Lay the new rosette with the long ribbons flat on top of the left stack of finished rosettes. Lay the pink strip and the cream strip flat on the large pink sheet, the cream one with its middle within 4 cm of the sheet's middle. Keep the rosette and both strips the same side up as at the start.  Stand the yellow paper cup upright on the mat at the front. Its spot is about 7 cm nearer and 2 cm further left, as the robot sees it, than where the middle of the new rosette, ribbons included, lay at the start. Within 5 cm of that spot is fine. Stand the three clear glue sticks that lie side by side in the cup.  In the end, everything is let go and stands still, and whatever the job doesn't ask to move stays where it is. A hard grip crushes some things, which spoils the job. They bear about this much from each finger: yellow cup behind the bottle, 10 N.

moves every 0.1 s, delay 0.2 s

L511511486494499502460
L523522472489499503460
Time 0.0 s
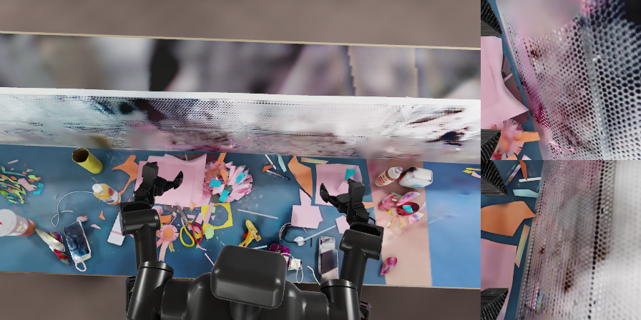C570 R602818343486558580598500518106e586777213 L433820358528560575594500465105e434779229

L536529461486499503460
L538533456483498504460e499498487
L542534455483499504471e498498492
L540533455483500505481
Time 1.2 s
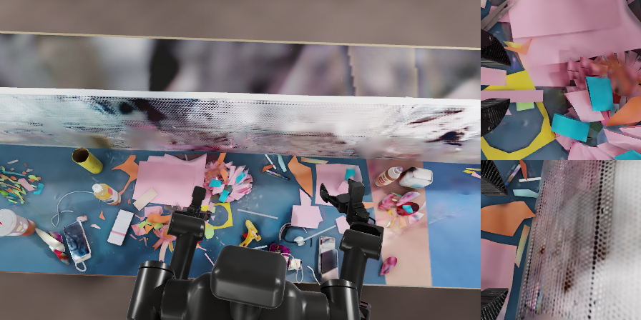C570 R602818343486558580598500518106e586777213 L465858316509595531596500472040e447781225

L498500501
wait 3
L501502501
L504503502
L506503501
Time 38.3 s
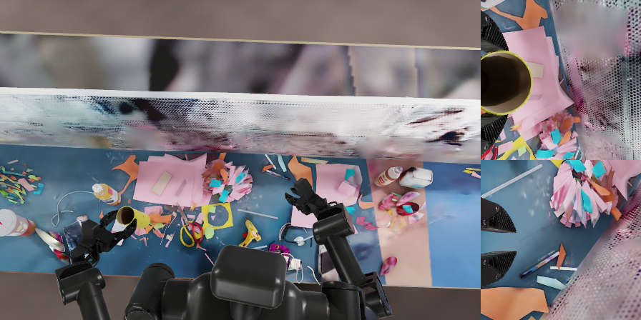C570 R555831331463582544573496568023e601771228 L400816304543557570588490453073e418758191

R441515486491479493500 L568509499503522495500e488500509
R439515485491479493500 L569508500503522495500e488503512
R441516484491479492500 L569508498502522494500
R447525486492480493500 L569508499502522494500
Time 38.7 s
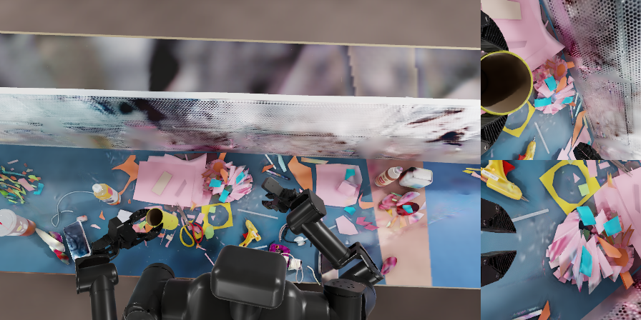C570 R527839324462591516546503589022e595769251 L431820303570550551565486425073e416759195

R454535488492481493500 L568507500503523495500
R474545492493487494500 L566506501503522495500
R490549498496492496500 L563506501503520495500
R503542498497497497500 L552505500502517496500
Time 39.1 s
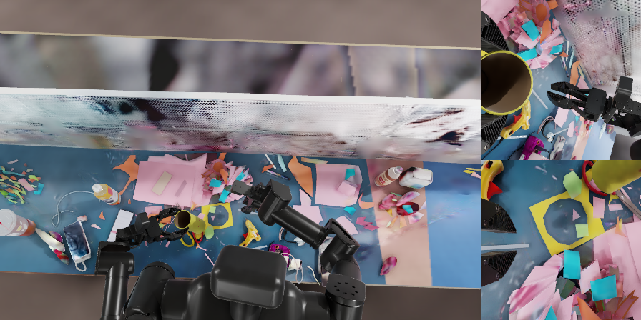C570 R507851320467594496521511597022e581767266 L458823301586543528537485408073e414764204

R502530498498498498500 L542503500502514496500
R501515499 L522501501501507498500
R502505499 L508501501
R501501501
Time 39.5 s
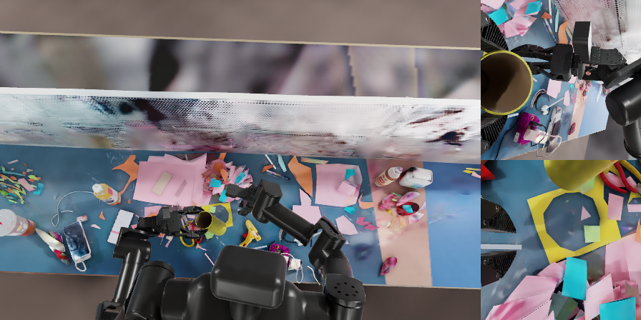C570 R507863320470595492517513598022e574767268 L474824300592538513520486403073e415768212

hold
hold
hold
hold
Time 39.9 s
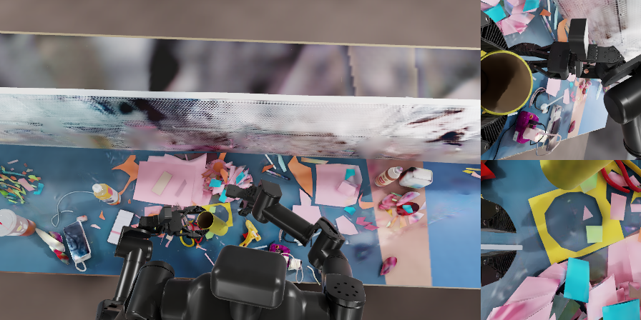C570 R507864320471595492517514598022e573767268 L475824300592538512519486403073e415769213

hold
hold
hold
R500503501
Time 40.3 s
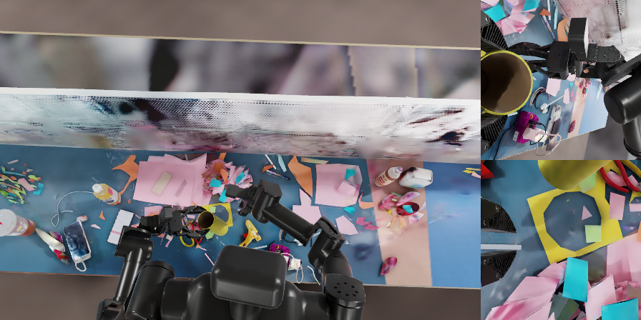C570 R507864320470595492518513598022e573767268 L475824300592538512519486403073e415769213

R499506502
R497506502
R496505501
R497506501
R497505501
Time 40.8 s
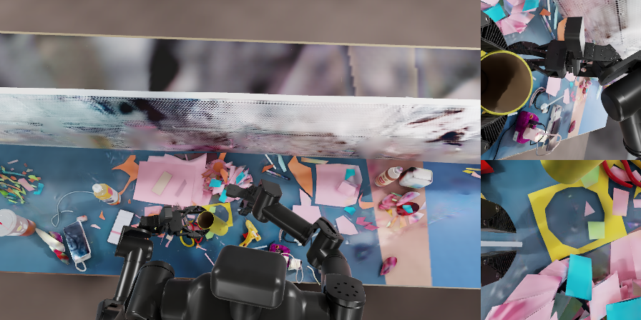C570 R508866321471595492518513597022e572767269 L475824300592538512519486403073e415769213

R497505500
R497506500
R498506499e498497504
R498505498e499497505
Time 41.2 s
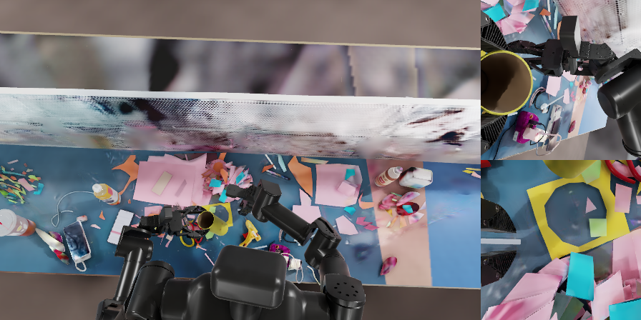C570 R507869321471595492518513598022e570767269 L475824300592538512519486403073e415769213

R500500500
R500500500
hold
hold
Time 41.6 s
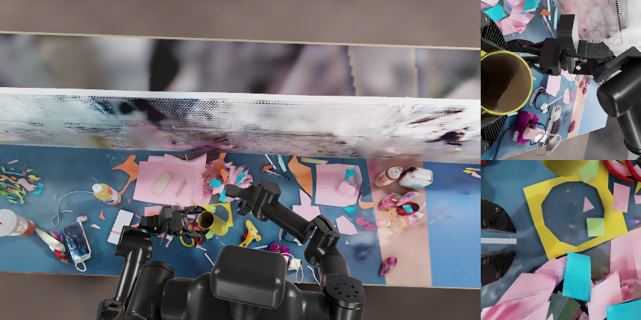C570 R506869321470595492518513598022e570766270 L475824300592538512519486403073e415769213

R499500499500500501479
R499500499500500501479
R500501499500500500487
R500500499500500500495
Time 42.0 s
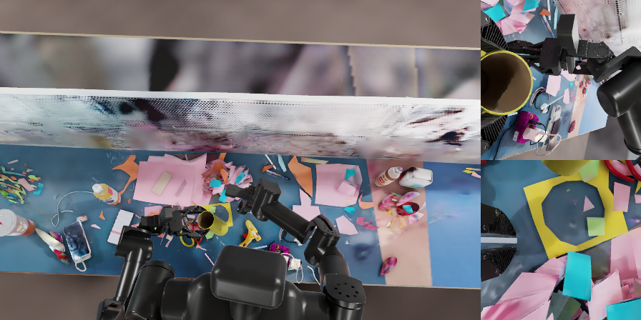C570 R506869321470595493518513598010e570766270 L475824300592538512519486403073e415769213

R500500499500500500495
R499500499500500500495
R500494500
R500488500
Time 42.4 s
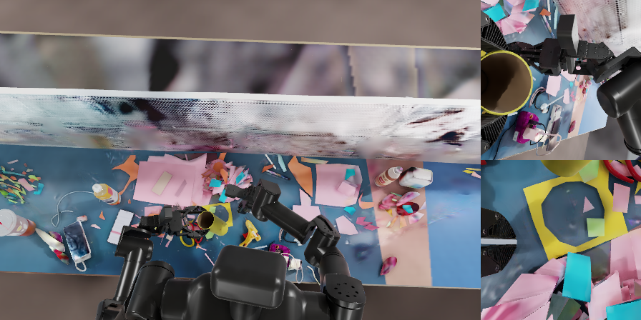C570 R506869321470595492518513598006e570766270 L475824300592538512519486403073e415769213

R500474501
R500463503
R498474504
R498490503
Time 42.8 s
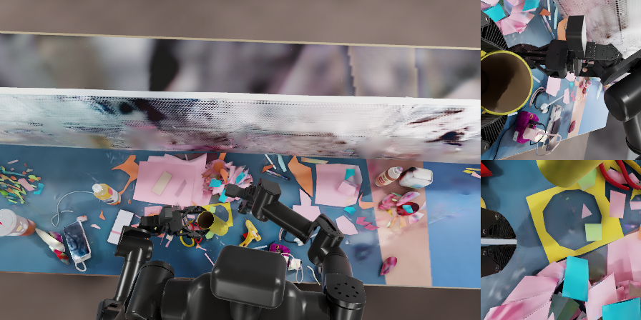C570 R507863320471595492518514597006e573766270 L475824300592538512519486403073e415769213

hold
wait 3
R499479496502501507495
R498459491504501514495
R499444487505501519495
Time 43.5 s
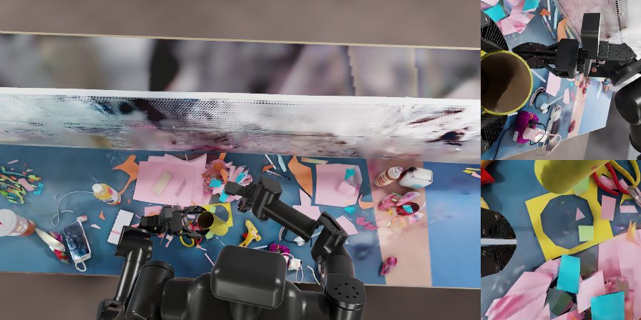C570 R506857321468595493517513598006e578765270 L475824300592538512519486403073e415769213

R496436484506501522495
R494433485507502523495
R493434484506502523495
R490434484506502523495
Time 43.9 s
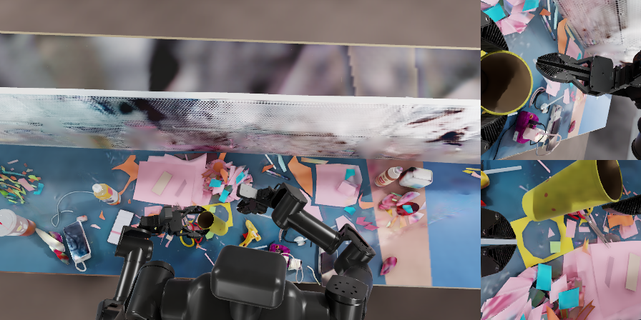C570 R504830315440580503516509598006e597766256 L475824300592538512519486403073e415769213

R489435485506502522495
R484436485506502522495
R481437486507502523495e503508461
R476439486506502523495e494511464
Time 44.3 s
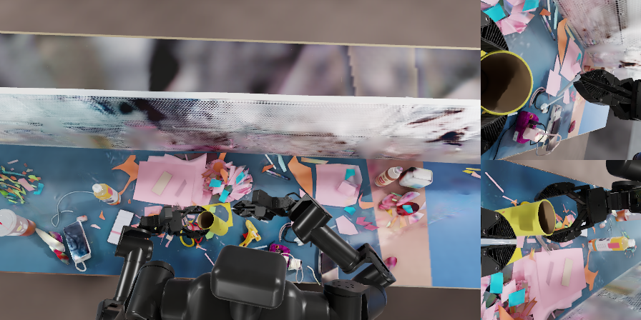C570 R499805309420559510516505599006e605766242 L475824300592538512519486403073e415769213

R471441486505502523495
R465442487506502523495
R463444487506502523495
R459450489505501522495
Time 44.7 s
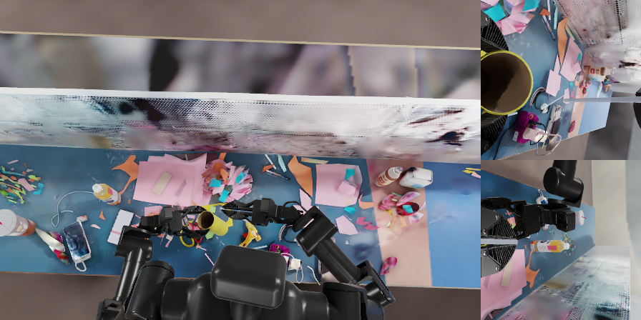C570 R488780304406529517517499599006e603770230 L475824300592538512519486403073e415769213

R457457491504501519495
R461480496502501512495
R464498499500500506495
R474520503
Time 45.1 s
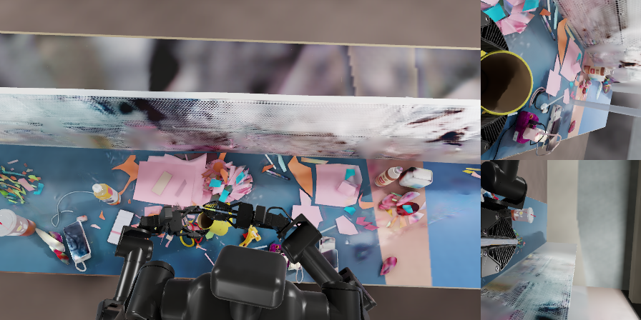C570 R470760301402498520520495598006e590777226 L475824300592538512519486403073e415769213

R481530503
R494538501
R503536498
R510544498
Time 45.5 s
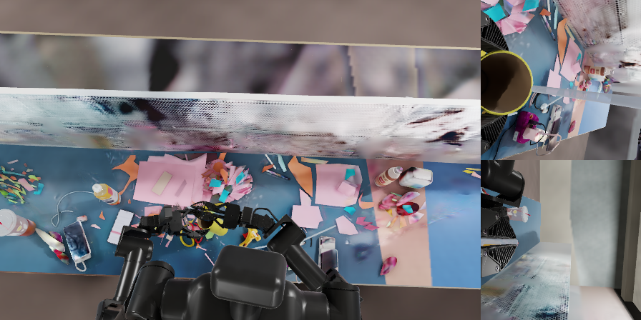C570 R463768303402497520520496598006e583779226 L475824300592538512519486403073e415769213

R512552497
R514561497
R515566497
R512557497
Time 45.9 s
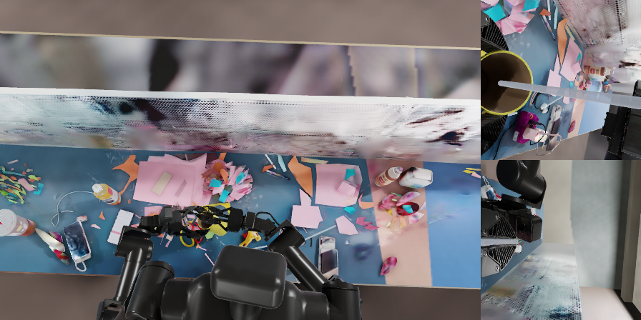C570 R466786302402496520520495598006e583779224 L475825300592538512519486403073e415769213

R509545498
R506530499e496501510
R504522500e498500510
R502511500500500499516
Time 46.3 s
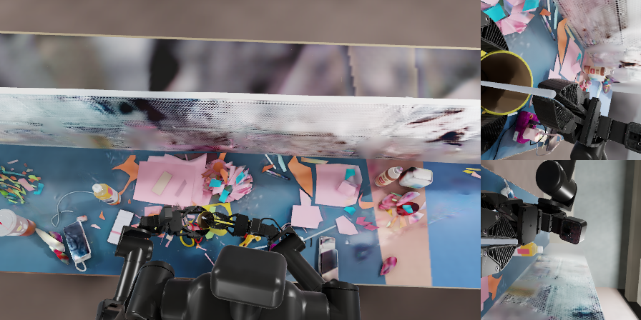C570 R472808300402496520520497598006e581779225 L475825300592538512519486403073e415769213

R500504500500500500516
R499499500500500500512
R499500500500500500505
hold
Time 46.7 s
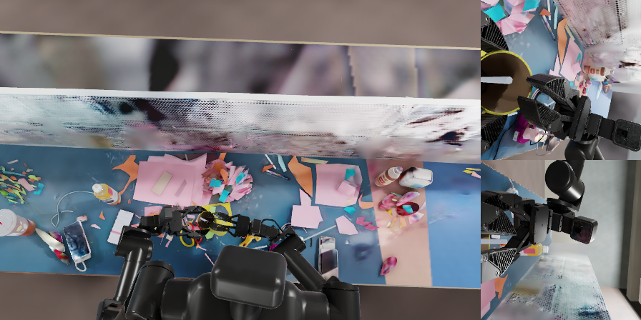C570 R472811301402497520520497598019e581779227 L475825300592538512519486403073e415769213

hold
hold
hold
hold
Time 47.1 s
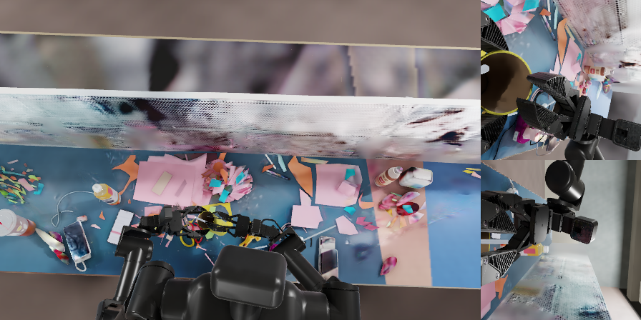C570 R472810300402497520520496598021e582779226 L475825300592538512519486403073e415769213

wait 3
R520497497
R540494494499501500500
R559502496494509499500
R564507497489514498500
R562514497485517498500
R558514500485519498500
